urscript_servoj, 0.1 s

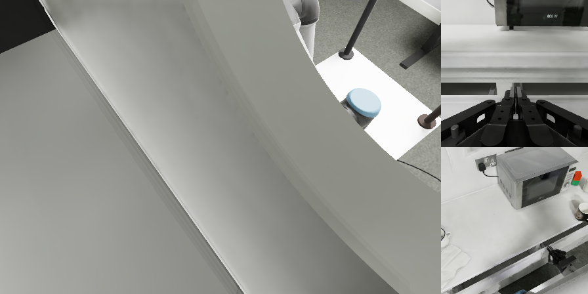R joints -274 -32 140 -184 -14 -105, 352 -345 -47, 97 0 -24, 0 -100 0, 1. Camera 741 184 1037, -28 -37 -89, -80 60 0
servoj([-4.7775, -0.5574, 2.4440, -3.2070, -0.2476, -1.8252])
rq_move(251)

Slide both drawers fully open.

servoj([-4.7104, -0.6377, 2.4789, -3.4255, -0.4248, -1.5528])
rq_move(204)
